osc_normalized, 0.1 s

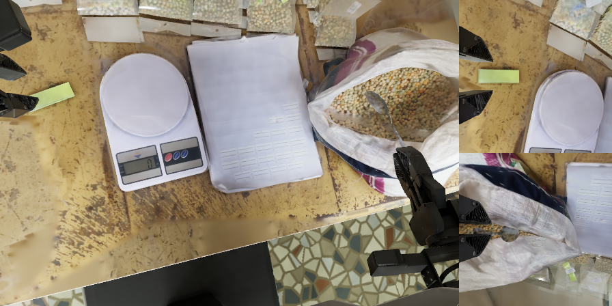R 188 -330 138, 86 -13 -49, 50 19 84, 13. L 371 274 87, 12 -38 -92, -96 -29 0, 40. Camera 172 160 712, 10 -29 -95, -16 -95 27

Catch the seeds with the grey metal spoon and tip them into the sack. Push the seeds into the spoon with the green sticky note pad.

[0.001, 0.001, 0.002, -0.001, -0.002, 0.004, 1.00, 0.000, 0.000, 0.000, 0.000, 0.000, 0.000, 0.24]
